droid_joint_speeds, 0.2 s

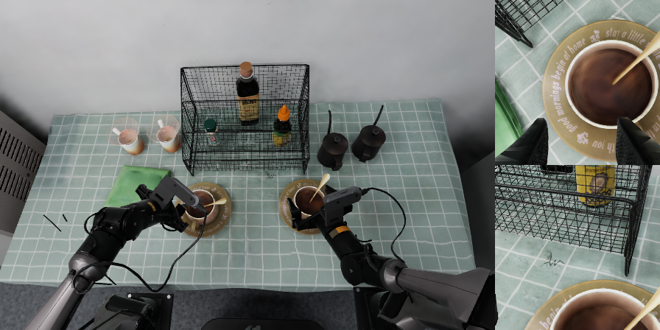R joints 50 77 -11 43 -43 -17, 262 -133 126, 84 32 -44, 32 -94 -6, 100. L joints -14 64 -37 -13 36 37, 249 204 158, 46 -21 -86, -65 -74 -17, 37. Camera 0 -2 873, 43 3 -90, -2 -100 -5

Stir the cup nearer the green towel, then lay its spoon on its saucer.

[0.58, 0.43, -0.35, 0.63, -0.20, -0.18, 0.00, -0.22, 0.52, -0.44, 0.11, 0.26, -0.03, 0.64]
